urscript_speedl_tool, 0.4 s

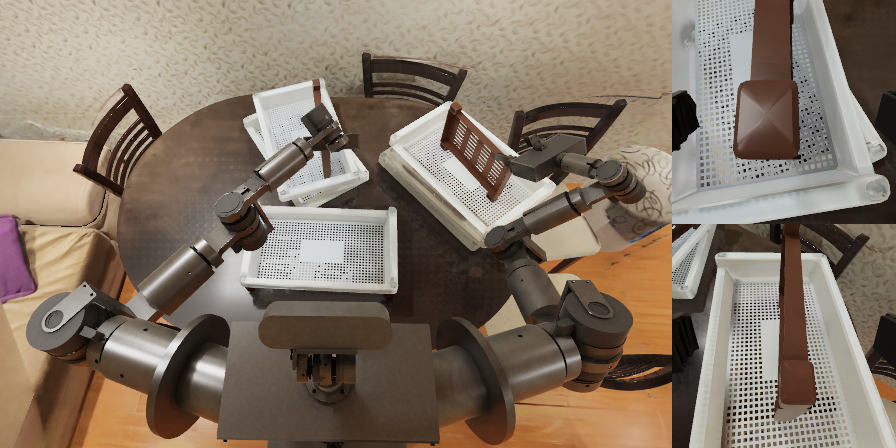R 497 926 713, -34 62 71, 87 -8 49, 96. L -47 1050 845, -13 76 64, 99 7 12, 96. Camera 1325, -1 89 45, 100 2 0

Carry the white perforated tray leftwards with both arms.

speedl(in_tool([0.000, 0.000, 0.000, 0.00, 0.00, 0.00]), a=5) # right
rq_move(0) # right
speedl(in_tool([0.104, -0.011, -0.122, 0.00, 0.00, 0.00]), a=5) # left
rq_move(1) # left
